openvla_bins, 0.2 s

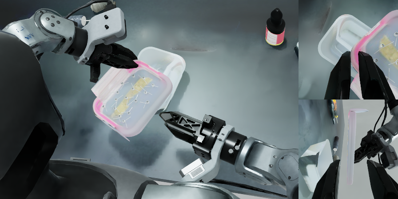R 32 35 641, -84 -35 41, -23 -46 -86, 32. L -31 -71 708, 80 24 55, 7 88 -47, 10. Camera 715, -23 -36 -90

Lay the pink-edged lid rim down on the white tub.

128 128 128 128 128 128 98 128 129 128 128 128 128 0
